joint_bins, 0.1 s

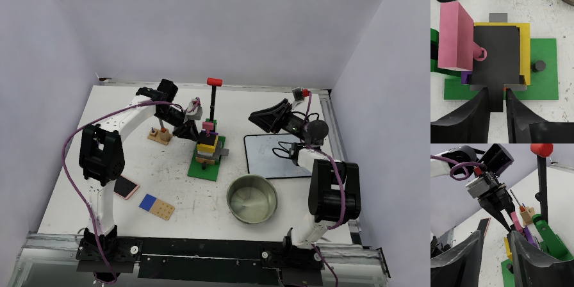R joints -5 97 48 79 -66 60, 378 -165 279, 41 89 21, 82 -26 -52, 27. L joints -21 123 106 -59 54 71, 390 34 133, -13 -81 -57, -99 16 0, 16. Camera -152 -48 935, 54 1 -84, 3 -100 1

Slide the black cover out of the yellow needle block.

128 128 128 128 128 128 78 130 128 128 125 128 131 0
